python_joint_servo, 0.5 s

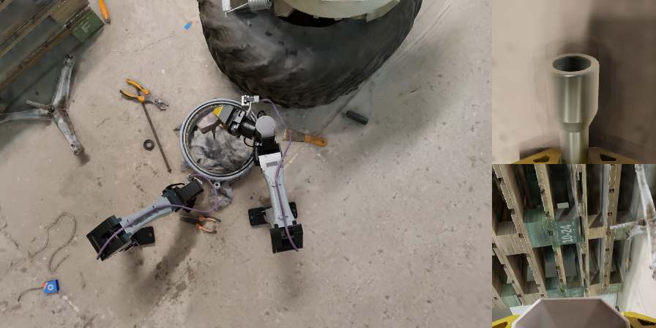R joints 1 74 60 5 -53 86, 367 -162 353, 59 80 -9, -10 -4 -99, 41. L joints -65 101 55 -45 0 -24, 120 45 12, 0 1 -100, -66 -75 0, 10. Camera 111 -217 1361, 8 -1 -100, -17 -99 -1
right.servo_j([0.020, 1.284, 1.048, 0.079, -0.917, 1.507])
right.gripper.move(0.041)
left.servo_j([-1.132, 1.757, 0.965, -0.783, -0.003, -0.412])
left.gripper.move(0.010)

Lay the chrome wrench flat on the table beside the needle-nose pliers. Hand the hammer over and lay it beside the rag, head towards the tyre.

right.servo_j([0.025, 1.231, 1.095, 0.305, -0.937, 1.526])
right.gripper.move(0.000)
left.servo_j([-1.132, 1.763, 0.971, -0.790, -0.003, -0.407])
left.gripper.move(0.000)
